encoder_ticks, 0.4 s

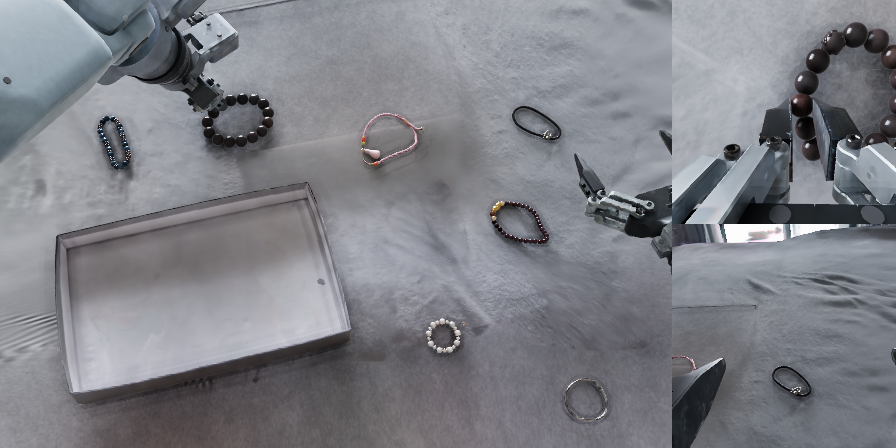R joints -77 46 51 119 46 -34 -11, 542 -334 143, 93 26 -27, 27 -96 1, 101. L joints 127 78 -50 -64 -115 28 31, 670 124 20, 23 -25 -94, -75 -66 -1, 14. Camera 152 -1 862, 38 -3 -92, -2 -100 2
1175,2572,2623,3404,2566,1663,1925,101,3491,2934,1475,1324,736,2366,2402,14

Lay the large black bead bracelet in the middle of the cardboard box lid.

1175,2572,2623,3404,2566,1663,1925,101,3468,2931,1473,1314,732,2379,2410,0
